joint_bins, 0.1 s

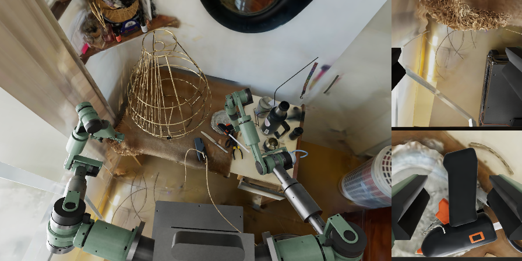R joints 160 -103 -80 -38 -18 101 82, 598 -156 56, 12 -21 -97, -89 -46 -1, 50. L joints 44 71 -82 -110 -54 143 -55, 405 450 185, -2 0 -100, 2 -100 0, 75. Camera 25 39 1338, 37 1 -93, 7 -100 2

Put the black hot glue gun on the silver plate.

128 128 128 130 128 126 128 176 128 128 128 128 128 128 128 255
